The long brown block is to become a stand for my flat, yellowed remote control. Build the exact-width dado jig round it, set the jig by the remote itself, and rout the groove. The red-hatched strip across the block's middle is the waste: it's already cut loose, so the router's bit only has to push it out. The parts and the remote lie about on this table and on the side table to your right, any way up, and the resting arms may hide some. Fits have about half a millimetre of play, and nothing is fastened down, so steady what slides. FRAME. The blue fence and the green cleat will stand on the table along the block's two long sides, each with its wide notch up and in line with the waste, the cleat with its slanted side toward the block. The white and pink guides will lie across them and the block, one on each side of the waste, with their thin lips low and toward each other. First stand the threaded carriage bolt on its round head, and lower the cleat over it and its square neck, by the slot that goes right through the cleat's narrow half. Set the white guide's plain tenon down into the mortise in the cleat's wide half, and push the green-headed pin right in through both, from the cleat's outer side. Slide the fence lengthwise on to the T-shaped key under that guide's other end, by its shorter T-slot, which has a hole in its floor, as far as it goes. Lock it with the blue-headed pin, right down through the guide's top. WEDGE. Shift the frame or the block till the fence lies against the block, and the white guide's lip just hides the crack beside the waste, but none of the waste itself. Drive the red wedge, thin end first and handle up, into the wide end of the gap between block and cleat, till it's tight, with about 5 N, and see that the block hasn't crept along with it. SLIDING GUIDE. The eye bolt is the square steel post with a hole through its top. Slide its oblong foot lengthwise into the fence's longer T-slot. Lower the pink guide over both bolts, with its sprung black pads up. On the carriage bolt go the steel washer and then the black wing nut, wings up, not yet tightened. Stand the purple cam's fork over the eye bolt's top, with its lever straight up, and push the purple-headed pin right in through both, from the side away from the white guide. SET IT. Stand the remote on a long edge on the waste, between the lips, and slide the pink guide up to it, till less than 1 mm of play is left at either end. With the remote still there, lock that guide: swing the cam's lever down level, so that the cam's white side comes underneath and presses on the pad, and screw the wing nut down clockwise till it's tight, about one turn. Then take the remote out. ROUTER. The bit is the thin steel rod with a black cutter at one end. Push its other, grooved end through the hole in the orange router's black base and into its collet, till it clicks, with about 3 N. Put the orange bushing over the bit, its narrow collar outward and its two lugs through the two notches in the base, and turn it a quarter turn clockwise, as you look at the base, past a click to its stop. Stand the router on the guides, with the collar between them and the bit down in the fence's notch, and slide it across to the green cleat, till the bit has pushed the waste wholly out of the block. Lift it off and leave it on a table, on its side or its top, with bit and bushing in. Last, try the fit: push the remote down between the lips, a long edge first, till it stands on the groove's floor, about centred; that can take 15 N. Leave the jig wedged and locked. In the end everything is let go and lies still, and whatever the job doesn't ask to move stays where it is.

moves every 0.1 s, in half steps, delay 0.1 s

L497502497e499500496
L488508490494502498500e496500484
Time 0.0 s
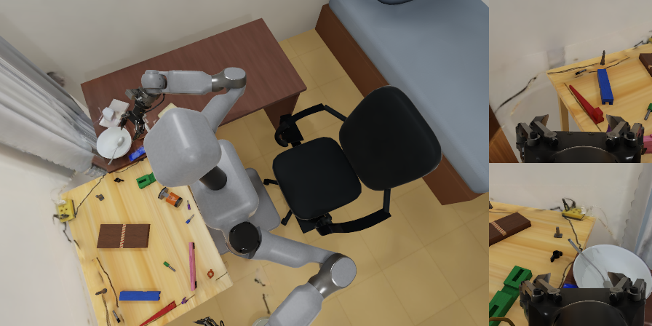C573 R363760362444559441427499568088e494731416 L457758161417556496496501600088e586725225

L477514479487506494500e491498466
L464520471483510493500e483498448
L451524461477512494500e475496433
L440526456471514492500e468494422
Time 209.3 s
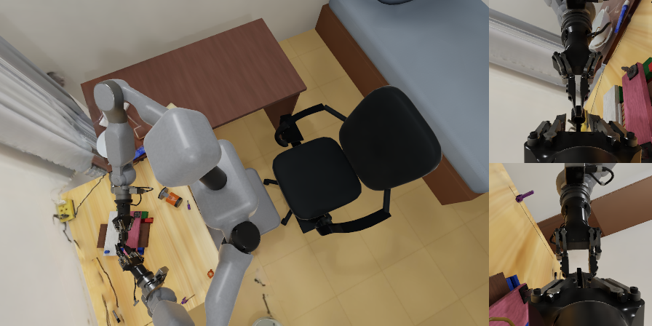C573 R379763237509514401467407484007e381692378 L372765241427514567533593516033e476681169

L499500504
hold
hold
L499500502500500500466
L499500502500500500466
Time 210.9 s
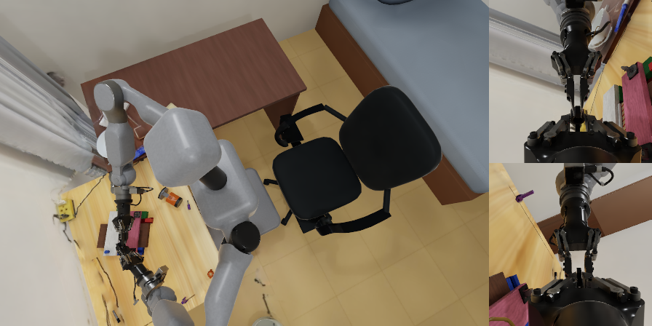C573 R379763237509514401467407484011e381692378 L372765242427515566533593516021e476681169

hold
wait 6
R499498512 L500502485
R497494526 L503504474
R498494539 L504510464474500489490
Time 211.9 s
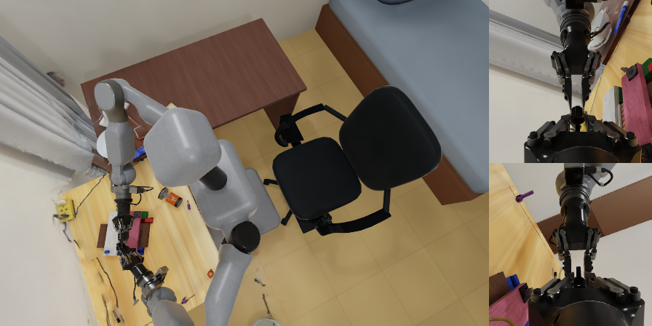C573 R379762239508514401467407484014e383692381 L372765240427514567533593516021e476677171

R498494545 L504514464451502476490
R484490556505498505500 L500494484442508478490
R472482565507496512500 L504496499442512478490
R442466573511494520500 L505498512441518480490
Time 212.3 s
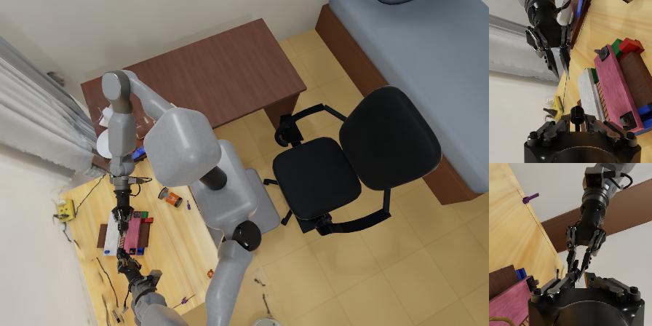C573 R377761249510516402470406481014e389691390 L373769235434547559548586484021e477663179

R422460580516492525500 L503500518441522481490
R403454579518492532500 L500500529444528486490
R401460578519490534500 L499498539446532491490
R402468583524488542500 L497500547449538496490
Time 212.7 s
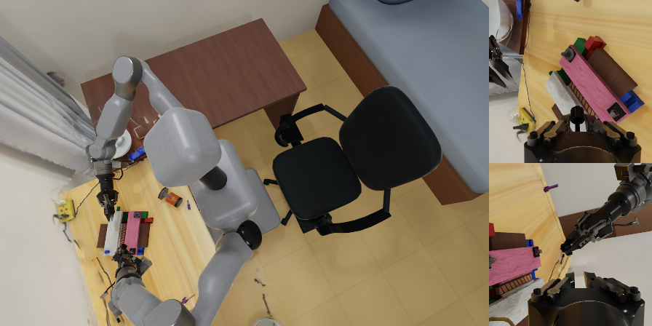C573 R361753267514533406494406466014e399686400 L374770240453579540550561438021e470644200

R403478589526488547500 L497500555452544499490e472480557
R426498585530484550500e516404471 L497502562458550503490e475498528
R451526588537484554500e524442494 L493500571465552505490
R486554581534484551500 L496508574469554508490
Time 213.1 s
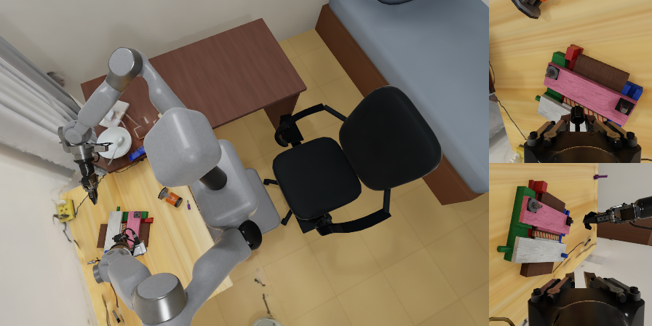C573 R347753283509554416527418450014e403676400 L374771250463589528526539412021e464640210

R510568575532482550500 L497510572470556512490e469512514
R513556566523486536500e536496527 L499514572473554515490e469524491
R502530552513490522500e525474507 L499518579477554516490
R495514534507496510500 L505536572480554521490
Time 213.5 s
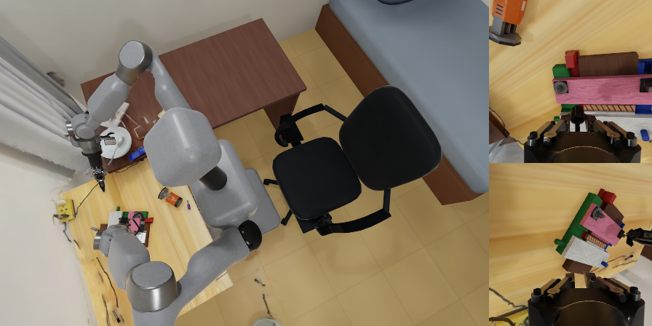C573 R346765300497571430558444440014e411675405 L373774266464591522479515403021e457643214

R499506510 L507548564480552526490e458538488
Re497458474 L515550537487534517490e463548461
Re494446463 L511540526499518510490
R501504504 L504522507500506506490
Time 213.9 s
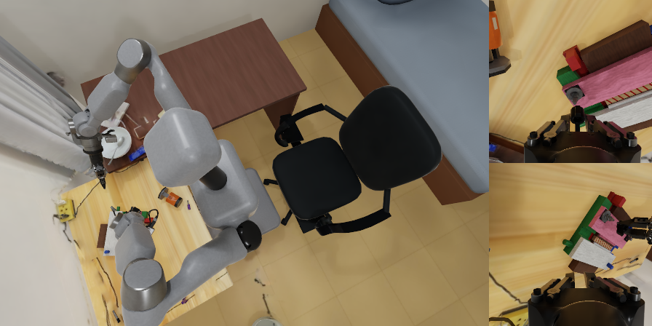C573 R346765300496572430558445440014e412670403 L373781275456587524453500412021e450648214

R503506503 L507512498e496512486
L505504497e499508487
L504502501
hold
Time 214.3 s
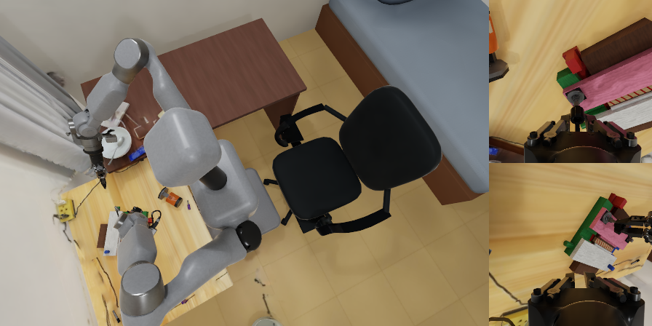C573 R346766301496572431558445440014e411668401 L373783275456586524453500412021e449650212

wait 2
L502506501
L500512500
L500516500501502498490e488538461
L501518498e489548449
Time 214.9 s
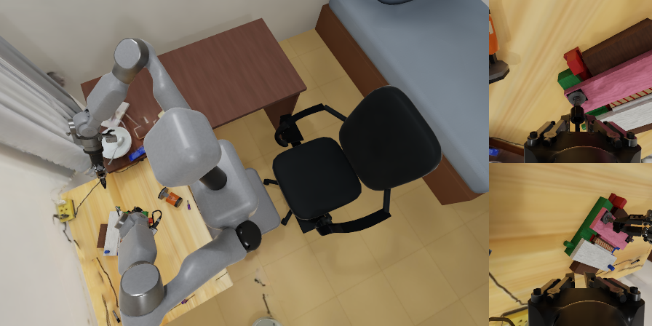C573 R346766301496572431558445440014e411668401 L374785274456587523451499413021e448652210

L497508503
L498502506
hold
hold
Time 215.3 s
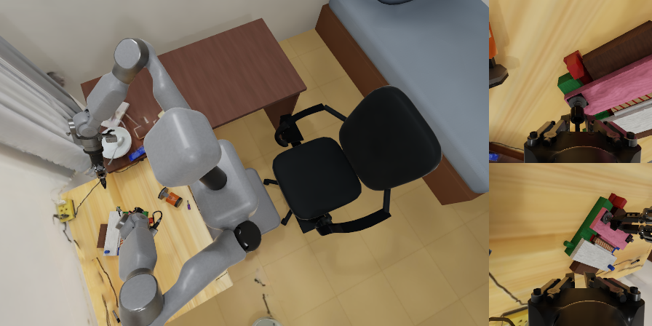C573 R346766301496572431558445440014e411668401 L374786275457587524452500412021e447657205

hold
L498500499499498498490
L499500498
L496498499e500518479
Le500518477
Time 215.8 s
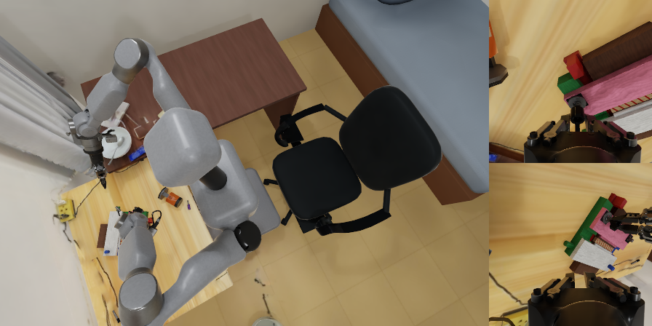C573 R346766301496572431558445440014e411668401 L374786274457588523452500412021e447657205

hold
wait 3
L500502500
L500504500
L500506500e497528474
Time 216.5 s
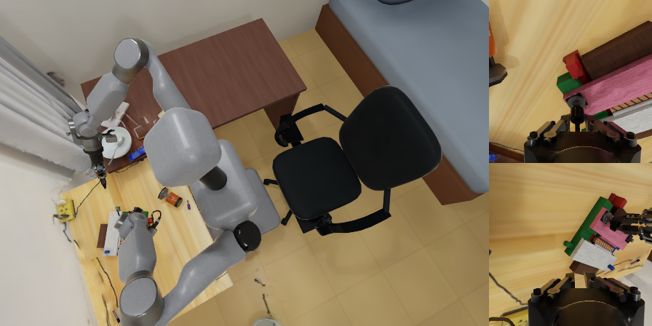C573 R346766301496572431558445440014e411668401 L374786275457587524452500412021e447660202

L500508500e497536466
L501508504
L500500500
L500500500
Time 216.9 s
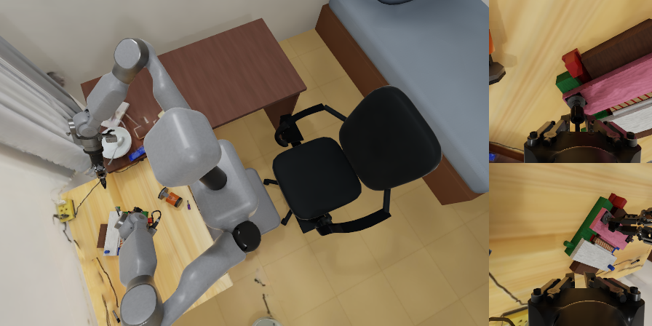C573 R346766301496572431558445440014e411668401 L373786275457587524452500412021e446664199

hold
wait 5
L504500501
L508498500501500502490
L506498500e504512485
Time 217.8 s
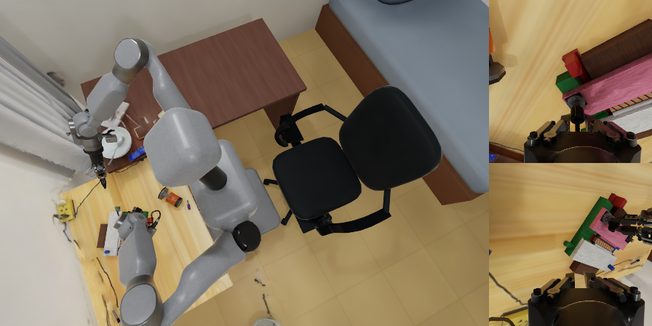C573 R346766301496572431558445440014e411668401 L373786275457587524452501412021e446664198

L504500499e504512487
hold
hold
hold
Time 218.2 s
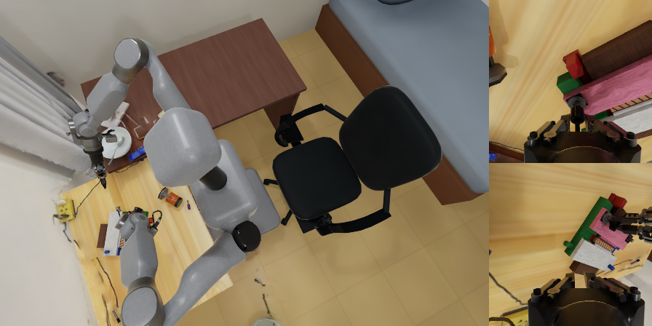C573 R346766301496572431558445440014e411668401 L373786275456587524452500412021e447665197

hold
L501498498
L501498498501502498490
hold
Le500510492
Le500510492
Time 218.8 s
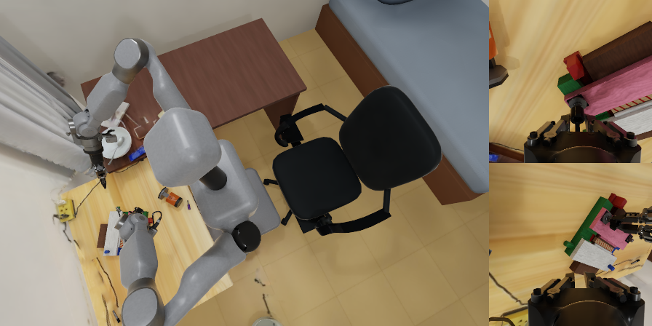C573 R346766301496572431558445440014e411668401 L374786275458587524452501413021e447665196

hold
hold
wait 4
L500502500
L500504500
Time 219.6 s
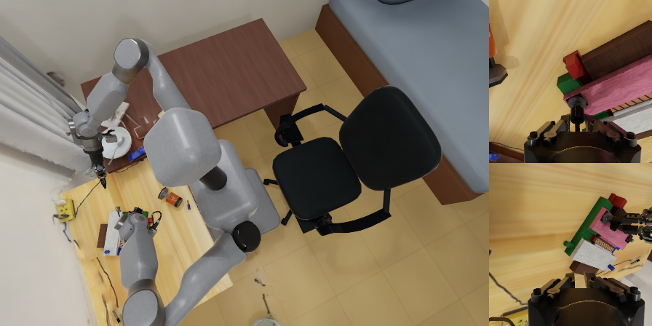C573 R346766301496572431558445440014e411668401 L374786275457587525452501412021e447667195

L500506500
L498506499e497522487
L498508499e496526484
L499508502
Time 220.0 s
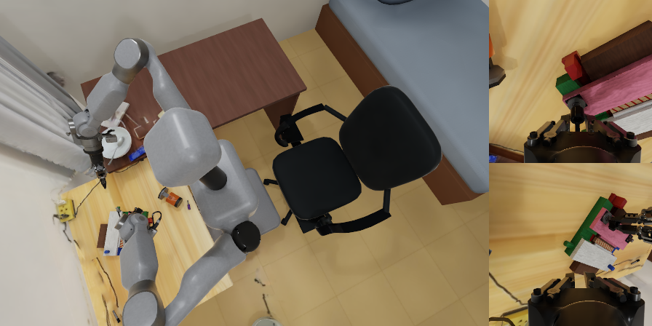C573 R346766301496572431558445440014e411668401 L373787274457587524452501412021e447669194

L501506502
hold
L500502500e499518489
L500504500e499520487
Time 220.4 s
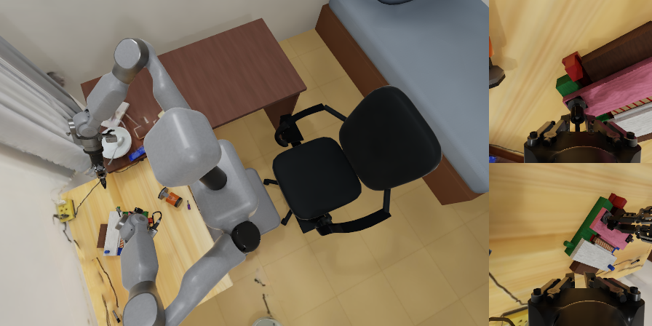C573 R346766301496572431558445440014e411668401 L373788274457587524452501412021e446671193

L501504502
L502504501
hold
hold
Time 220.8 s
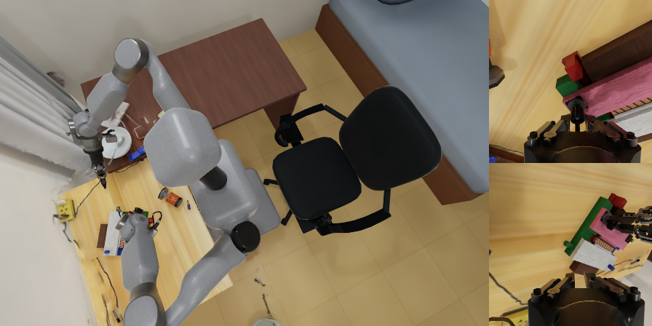C573 R346766301496572431558445440014e411668401 L373788275457587525452501412021e447673191

hold
hold
L500500500
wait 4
L501500502500522500490
L501502502500546500490
L501502498500550500490
L501502498500548500490
L501502498500550500490
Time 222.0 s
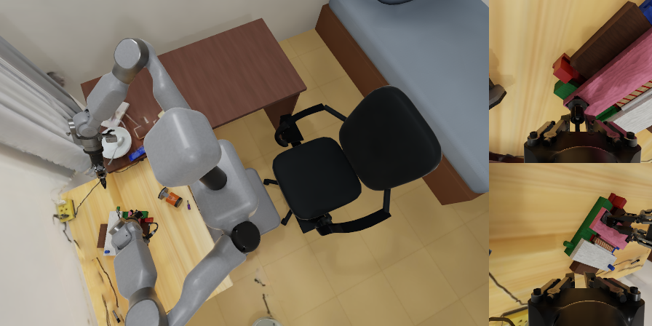C573 R346766301496572431558445440014e411668401 L374788276468587538423500436021e448673190

L499502498501550498490
L499502498500550500490
L497504497500550500490
L499504498500550500490
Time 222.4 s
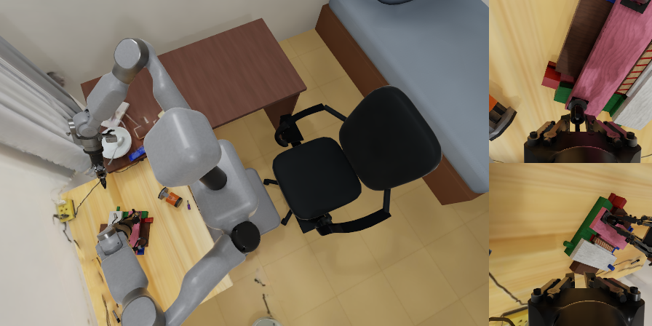C573 R346766301496572431558445440014e411668401 L375788276484587547406501466021e446673192

L497504497500550500490
L499504498500550500490
L497504497500550500490e466534519
L499504498500550500490e466542519
